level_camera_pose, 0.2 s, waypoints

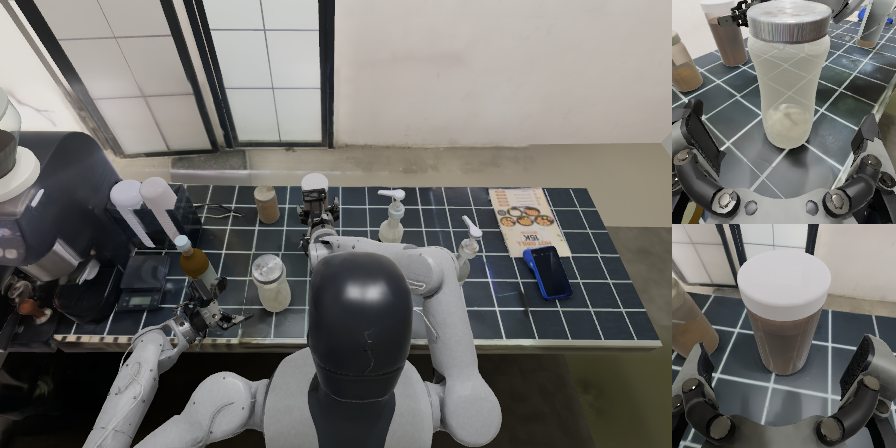R -50 975 757, -16 24 96, 99 0 17, 121. L -245 965 428, 77 8 64, 64 0 -77, 121. Camera 1117, 1 82 57, 100 -1 0
R488744439484524596599500517121 L439741357577508564564500423121

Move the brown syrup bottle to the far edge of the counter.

R486747445484524596599500517121
